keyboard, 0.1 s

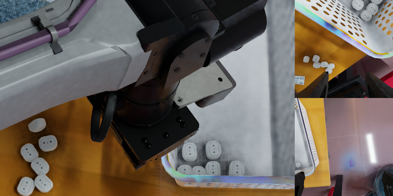R 324 470 162, 12 89 43, 96 0 -26, 90. L -14 629 188, -9 99 -7, 55 -1 -83, 43. Camera 770, 0 94 34, 100 0 0

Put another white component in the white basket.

L> a12 f6 s3 e7
